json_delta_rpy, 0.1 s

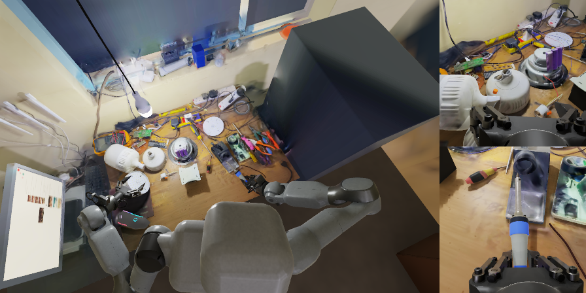R 358 -120 43, 38 42 -82, 74 -67 -1, 25. L 287 453 197, 74 -30 -61, -37 -93 1, 89. Camera 64 10 1311, 36 1 -93, 5 -100 0

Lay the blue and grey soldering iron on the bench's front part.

{"right": {"position": {"x": -8.5, "y": 1.7, "z": -0.3}, "rotation": {"roll": -0.7, "pitch": 0.8, "yaw": 3.2}, "grip": 0.00}}
